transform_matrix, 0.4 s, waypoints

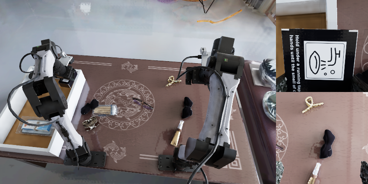R 281 -277 313, 49 -1 -87, -2 -100 0, 94. L 388 378 154, 24 -1 -97, -13 -99 -3, 57. Camera -158 -44 858, 55 3 -83, 5 -100 -1
right matrix: 0.872 -0.015 0.490 0.281 -0.011 -1.000 -0.011 -0.277 0.490 0.004 -0.872 0.313; gripper: 0.094
left matrix: 0.963 -0.129 0.236 0.388 -0.132 -0.991 -0.005 0.378 0.235 -0.026 -0.972 0.154; gripper: 0.057

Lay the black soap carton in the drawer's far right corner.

right matrix: 0.872 -0.014 0.490 0.281 -0.011 -1.000 -0.010 -0.277 0.490 0.003 -0.872 0.313
left matrix: 0.968 -0.064 0.243 0.401 -0.063 -0.998 -0.012 0.420 0.243 -0.003 -0.970 0.123; gripper: 0.052
